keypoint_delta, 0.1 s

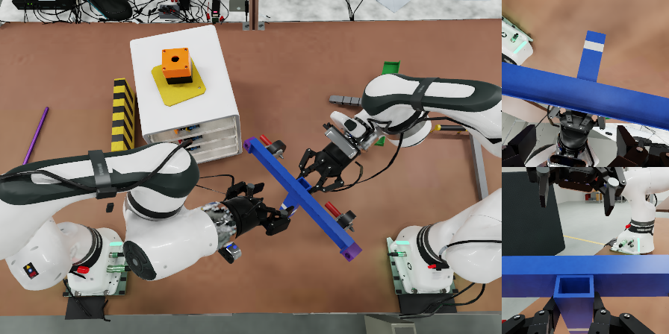R 134 775 232, -71 35 -60, -62 8 78, 39. L 58 686 183, 66 61 45, -70 26 67, 89. Camera 1039, 0 93 36, 100 1 0

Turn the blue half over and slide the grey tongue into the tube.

R498473503467487533515478473 L472538482516451533502501499
